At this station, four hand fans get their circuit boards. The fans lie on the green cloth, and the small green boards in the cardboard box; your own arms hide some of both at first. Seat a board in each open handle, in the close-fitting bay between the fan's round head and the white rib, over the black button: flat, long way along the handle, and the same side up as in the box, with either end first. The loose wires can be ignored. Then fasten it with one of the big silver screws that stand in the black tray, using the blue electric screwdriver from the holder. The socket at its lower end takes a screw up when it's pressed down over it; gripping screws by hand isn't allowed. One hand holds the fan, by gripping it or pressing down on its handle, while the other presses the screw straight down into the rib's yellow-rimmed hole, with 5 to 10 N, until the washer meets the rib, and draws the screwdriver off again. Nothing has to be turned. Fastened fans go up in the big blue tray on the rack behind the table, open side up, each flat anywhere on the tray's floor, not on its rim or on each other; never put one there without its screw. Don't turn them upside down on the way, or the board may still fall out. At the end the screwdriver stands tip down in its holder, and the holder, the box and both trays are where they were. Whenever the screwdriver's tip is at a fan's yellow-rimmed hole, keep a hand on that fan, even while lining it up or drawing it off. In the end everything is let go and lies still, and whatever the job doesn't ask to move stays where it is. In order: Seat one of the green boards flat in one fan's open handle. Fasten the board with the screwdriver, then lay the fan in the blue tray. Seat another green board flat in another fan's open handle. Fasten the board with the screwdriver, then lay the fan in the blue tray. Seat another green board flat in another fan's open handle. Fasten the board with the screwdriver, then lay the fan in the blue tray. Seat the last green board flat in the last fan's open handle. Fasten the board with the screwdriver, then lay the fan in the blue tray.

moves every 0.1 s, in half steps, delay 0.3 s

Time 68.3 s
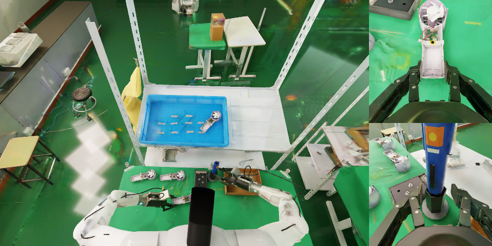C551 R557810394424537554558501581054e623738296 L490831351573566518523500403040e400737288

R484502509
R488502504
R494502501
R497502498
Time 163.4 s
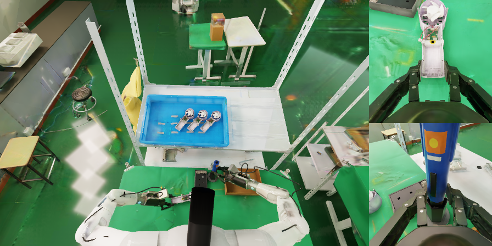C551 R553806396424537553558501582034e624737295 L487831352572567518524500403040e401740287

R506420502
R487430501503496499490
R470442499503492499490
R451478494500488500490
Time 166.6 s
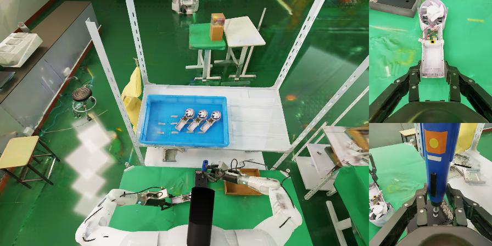C551 R535803394416537540544501590034e619738305 L487831352572567518523500403040e401740287

R499514502
R497510501
R499504502
hold
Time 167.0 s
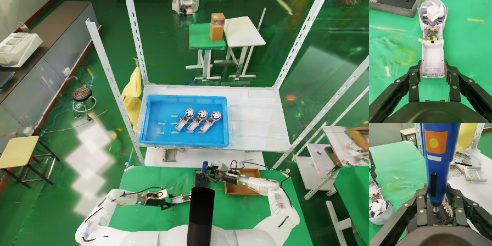C551 R535806394416537540544501590034e617739305 L487831352572567518523500403040e401740287

hold
hold
R500498500
R502496501
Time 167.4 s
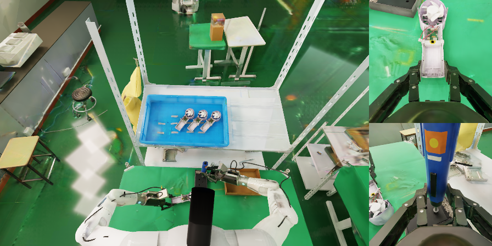C551 R535806394416536540544501590034e616740306 L487831352572567518523500403040e401740287

R502494501
R502494501
R500496500
R503496499
R503496499
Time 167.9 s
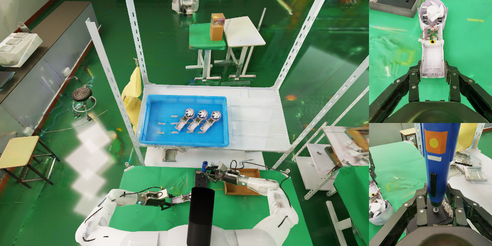C551 R534806394416537540544501590034e617740306 L487831352572567518523500403040e401740287

R501496498
R500494500
R503492499
R503482499
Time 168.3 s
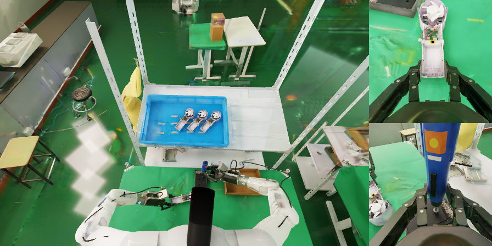C551 R534805394416537540544501590034e617739306 L487831352572567518523500403040e401740287

R503472499
R503480499
R504494501
hold
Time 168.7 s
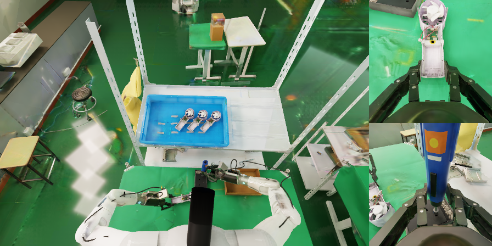C551 R534803394416536540544501590034e619738305 L487831352572567518523500403040e401740287

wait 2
R480472479501496498490
R463444458501494498490
R454454447500488500490
R460486449499486497490
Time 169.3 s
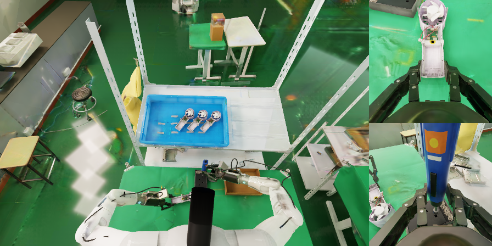C551 R534800394416537540543501590034e621736304 L487831352572567518523500403040e401740287

R454498447501482498490
R451494447500482500490
R449498446500482500490
R448496445502480501490
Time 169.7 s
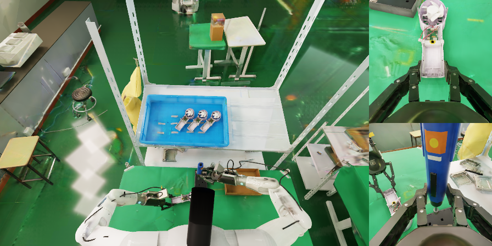C551 R525793384413537533535501594034e625733300 L487831352572567518523500403040e401740287

R449496446500480500490
R448494448500480500490
R448494448502480501490
R448496445499482502490
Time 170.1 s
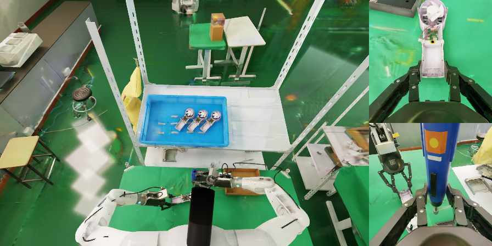C551 R515793373410537521523500597034e624733302 L487831352572567518523500403040e401740287

R468498466500488500490
R473500472500490500490
R473504472500490500490
R468504466499488502490
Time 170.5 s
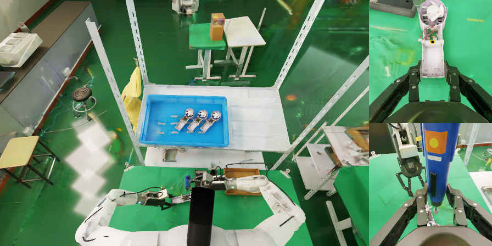C551 R507793364408537511512501599034e621734306 L487831352572567518523500403040e401740287

R480500479502492501490
R490510490
R494518494
R493522493497498501490
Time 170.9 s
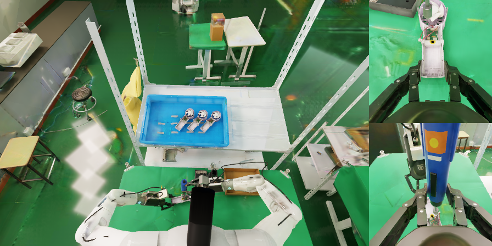C551 R501793357407537503504501600034e619735308 L487831352572567518523500403040e401740287

R493518496
R492512494
R494512494500498500490
R496516495
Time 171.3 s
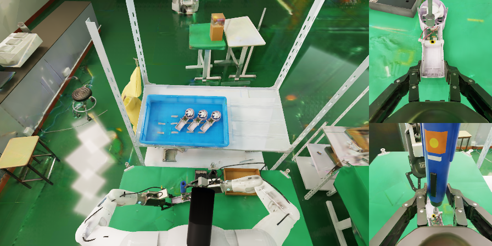C551 R500797356407537502503501600034e618737308 L487831352572567518523500403040e401740287

R494514494
R496508495
R498504499
hold
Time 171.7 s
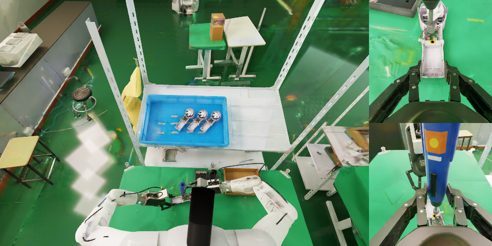C551 R499799356407537501502501600034e616738309 L487831352572567518523500403040e401740287

hold
hold
hold
R498510496
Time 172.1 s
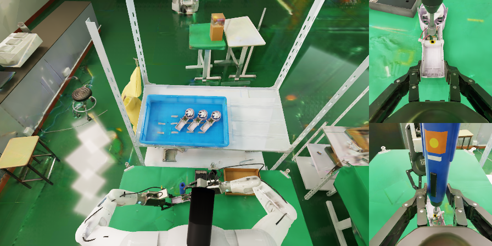C551 R499800355407537501502501600034e616739309 L487831352572567518523500403040e401740287

R499518494
R501516496
R500510500
R499510502
R497508501
R498506499
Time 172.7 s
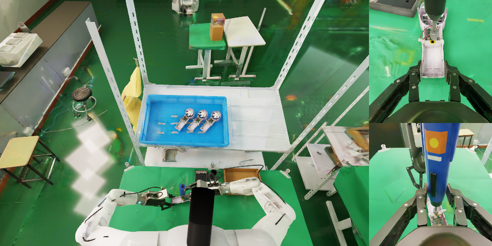C551 R499802354407538501501501600034e615740308 L487831352572567518523500403040e401740287

R498506499
R500508500
R500508500
R500510500
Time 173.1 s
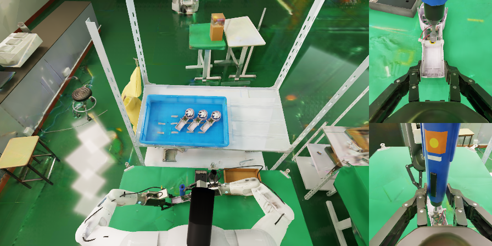C551 R499805355407537501502501600034e614741309 L487831352572567518523500403040e401740287

R500508500
hold
R501504498
R501504498
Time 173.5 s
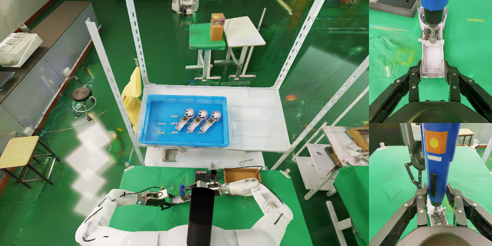C551 R499806355407537501502501600034e613742309 L487831352572567518523500403040e401740287

R501504498
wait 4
R500492500
R502482501
R502464501
R499450502
R498462506
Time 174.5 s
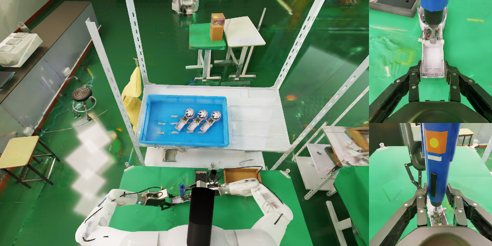C551 R499806355407537501502501600034e613741309 L487831352572567518523500403040e401740287

R501482506
R499492504
R498492503
R498492503
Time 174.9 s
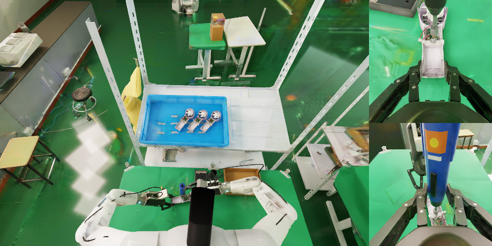C551 R499800354407538501502501600034e616739308 L487831352572567518523500403040e401740287

R498492503
R498492503
R498492503
R499494502
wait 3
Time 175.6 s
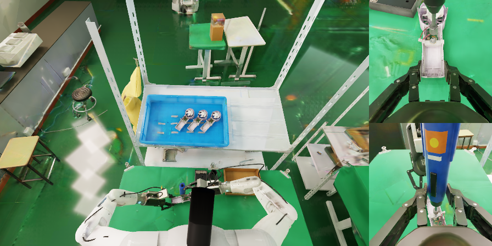C551 R499799355407537501502501600034e616738308 L487831352572567518523500403040e401740287

R502472501
R502444501
R510432510
R518438512503504499490
R534454525503510499490
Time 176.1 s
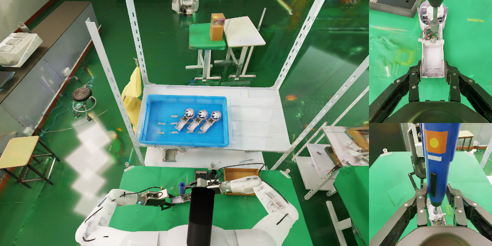C551 R498795355407537501502502600034e618737308 L487831352572567518523500403040e401740287

R546468536501514498490
R558484546501518498490
R558490546500520500490
R559498545498520499490 L492472497501502498490
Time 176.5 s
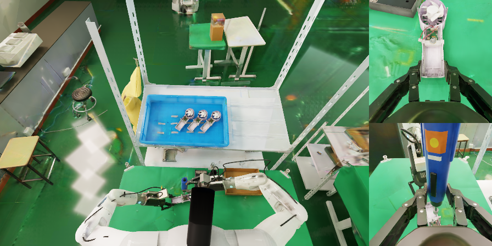C551 R503784358407537505506501600034e623730306 L487831352572567518523500403040e401740287

R558498542500518500490 L483444496
R559498545500518500490 L479426503499502497490
R562502544498520499490 L479426505501502496490
R559498545500520500490 L487426508
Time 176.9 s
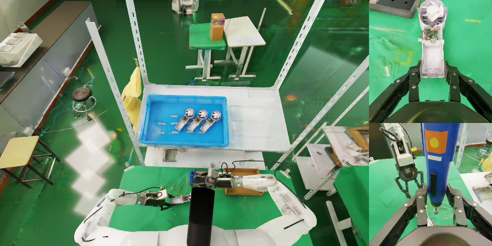C551 R514781367409537517518500598034e628726301 L486828351573567517523500403040e400738287

R559500545500520500490 L490428510502498494490
R559500545500520500490 L495426518506498492490
R562500547500520500490 L495428518504496491490
R563500545498518499490 L500426522504496491490
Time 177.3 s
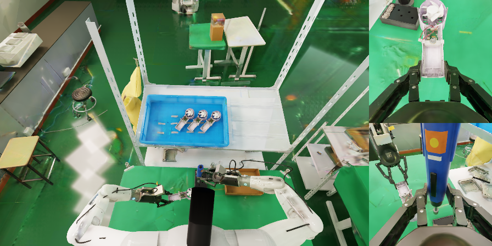C551 R526780375411537529531501595034e631724296 L483814352574565517522499403040e396731286

R562500544498518499490 L500428522502496489490
R561498546501520498490 L501428523502496489490
R561498546500520500490 L499428523501494491490
R558508542500518500490 L499426523503494492490
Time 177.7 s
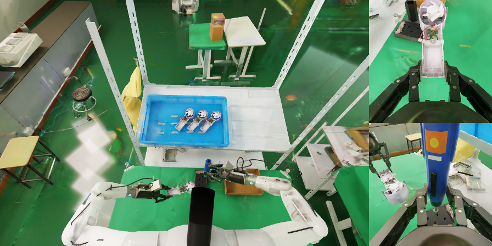C551 R537779384416537540543501590034e633723292 L483800356578560520525500403040e394727285

R557516541500518500490 L500426522504496491490
R540544527498512499490 L503428521504496491490
R522562515498506499490 L501428523502494489490
R503550502 L500426522502494489490
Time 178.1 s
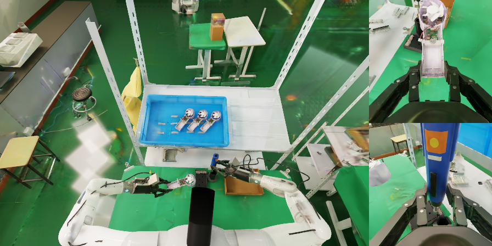C551 R549779393422536550554500584034e634722290 L483787360581554524528500404040e392724285

R498526499 L500426522501494491490
R500514500 L499428523503494492490
R501518498 L500428524504494491490
R500516500 L499430526503494492490
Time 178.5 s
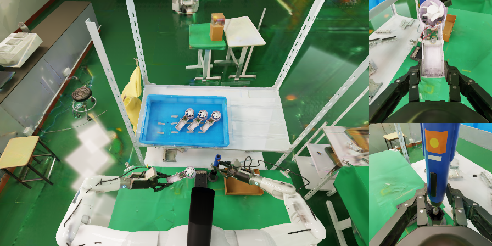C551 R553788396424537553558501582034e632726290 L483773364583548527532498405040e392721285

R500516500 L499430530503492492490
R500516500 L497432539503490495490
R501518498 L498436542502490494490
R500516500 L496442548503490495490
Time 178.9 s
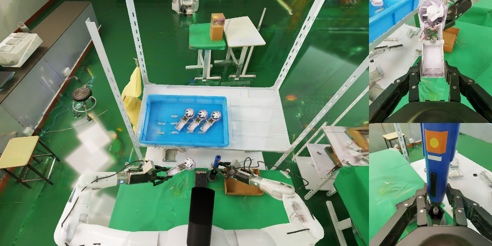C551 R553791396424537553558501582034e631728291 L483759369584543532537497407040e391718286

R498516499 L497450551502488497490
R498516499 L497456558501488498490
R501518498 L497460561502488501490
R501516498 L497468565502486501490
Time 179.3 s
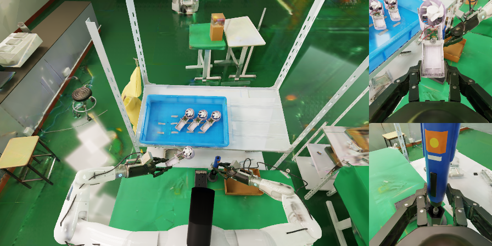C551 R553793396424537553558501582034e630730291 L482748378583540539544496410040e391716289

R501516498 L496472567502486501490
R498516499 L496482567501486503490
R500518500 L493486570501486506490
R498516499 L495492572501486506490
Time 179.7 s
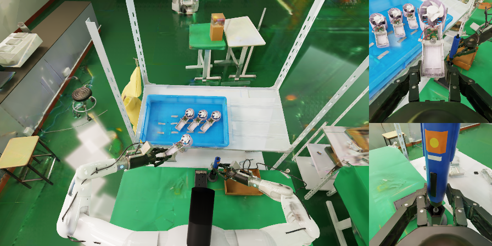C551 R553796396424537553558501582034e629732292 L480741391579540547553496415040e393714294

R501516498 L495492572501484506490
R499516497 L495496572501484506490
R501518498 L495496572500486507490
R498518499 L495496572498484506490
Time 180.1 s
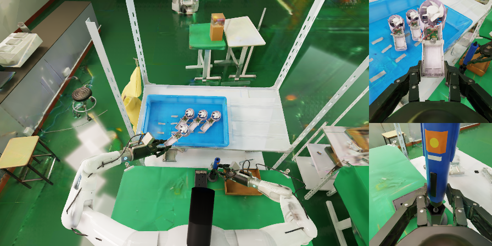C551 R553798396424537553558501582034e628733293 L479739405572543555562497421040e395713301

R498516499 L494494573500484507490
R498516499 L495496572502484508490
R501518498 L495496572501484506490
R499518497 L495496572501484506490
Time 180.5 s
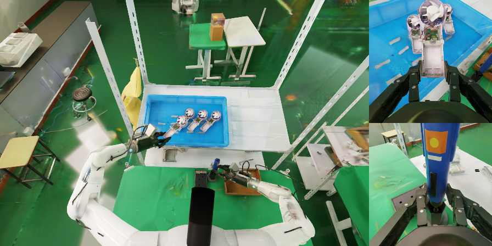C551 R553801396424537554558501582034e627735293 L477739419563546562571499429040e399710309

R499516497 L495498572500484507490
R499516497 L496504570500484507490
R499518497 L496510570500486507490
R498518499 L497530558500488507490
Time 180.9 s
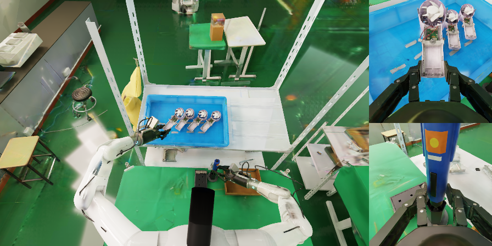C551 R553803396424537554558501582034e625737294 L475739433553549569579501439040e404708317

R499518497 L500540550501488506490
R498514499 L502554533501492503490e523532516
R500512500 L502554518e516534508
R500510500 L501544513499498502490
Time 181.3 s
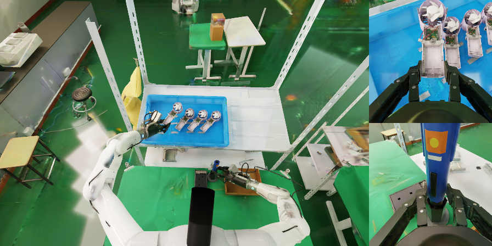C551 R553806396424537554558501582034e624738295 L473742446543551574585505447040e411706324

R498506499 L502520508
R498506499 L504516505
R498508499 L502522504
R498508499 L502526504500498500490
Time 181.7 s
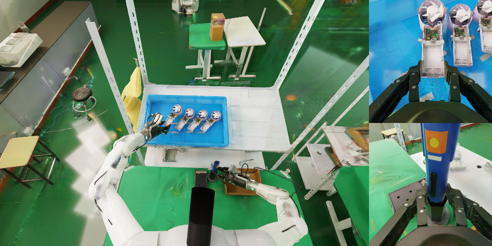C551 R553808396424537553558501582034e623739296 L473752450540552575586506450040e414712325

R500506500 L502520504
R500506500 L503516502
R498506499 L503514502
R498506499 L503516502
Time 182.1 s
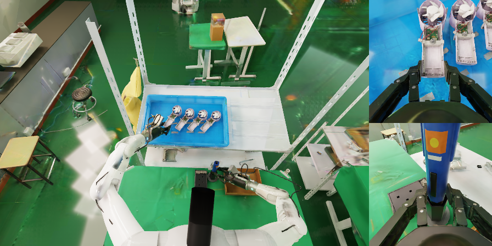C551 R553809396424537554558501581034e622740296 L473756451539552576587506451040e414714325

R501506498 L503516502
R501504498 L502510501
L502504501
hold
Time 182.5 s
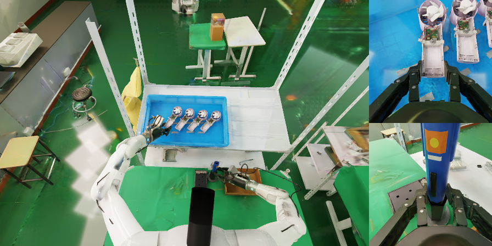C551 R553809396424537554558501582034e622740296 L473758452539552576587506451040e415715325

hold
R498502499500500500521 L503500499500500500521
R498502499500500500521 L503500499500500500521
R500502500500500500519 L503500499499500502518
R498504499500500500507 L501502498499500502506
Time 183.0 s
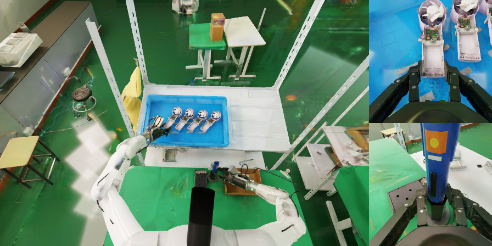C551 R553810396424537553558501582035e622740296 L473759452539552576587506451041e415716325

R501502498
hold
hold
hold
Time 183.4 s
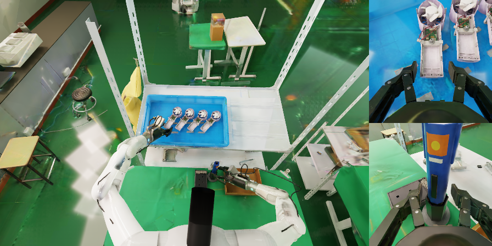C551 R553810396424537554558501582054e622740296 L474759452539552576587507451060e415715326

R518486488 L494478491
R536470476 L490458483
R547462469 L486442481
R546462468 L486444478
R544462467 L489444478
R544462467 L489444478
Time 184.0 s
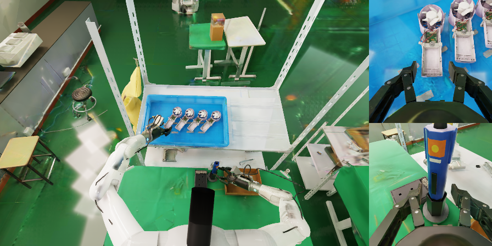C551 R557806393424537554558501582055e625738293 L473754450539553576587507451060e414713325

R526478479 L491456484
R509494494 L492470490
L496482492
L497482493
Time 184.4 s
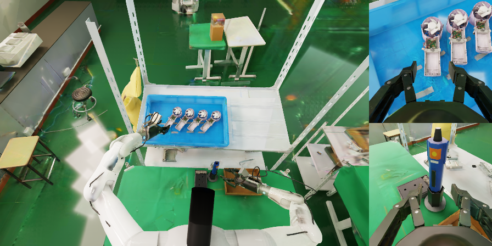C551 R566799387424537554558501581055e630732287 L470744445539553576587507451060e411708323

L499482494
L499482494
L497484493
L498488496
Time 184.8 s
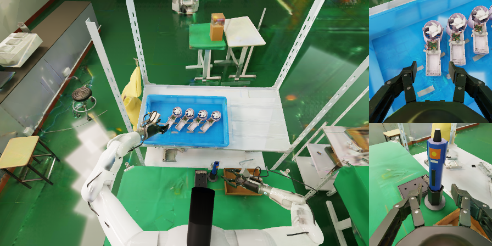C551 R566798386424537554558501581055e631731287 L469741444538553576587507451060e410705323

L501494498
hold
hold
hold
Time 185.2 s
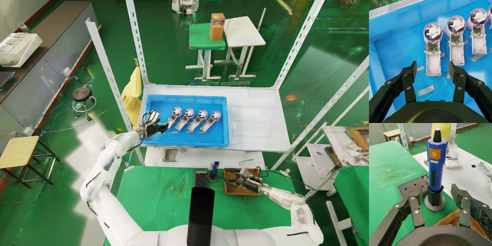C551 R566798387424537554558501582055e631731287 L469739443538553576587507451060e409704322

hold
hold
hold
hold
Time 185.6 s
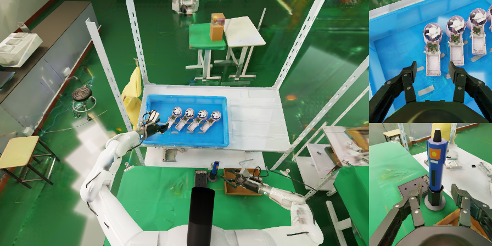C551 R566798387424537554558501582055e631731287 L469738443539553576587507451060e409704322

hold
hold
hold
hold
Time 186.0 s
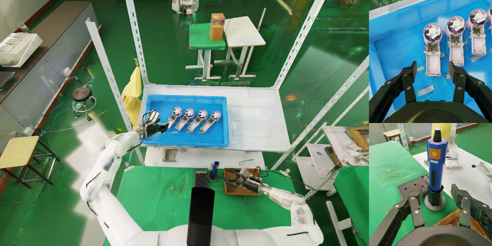C551 R566798387424537554558501582055e631731287 L469738443539553576587507451060e409704322

hold
hold
hold
hold
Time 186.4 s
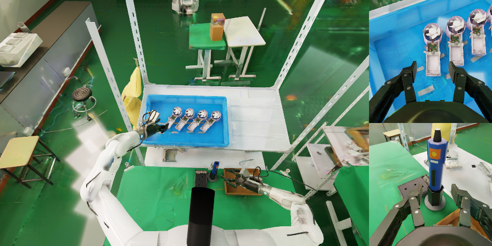C551 R566798387424537554558501582055e631731287 L469738443539553576587507451060e409704322

done
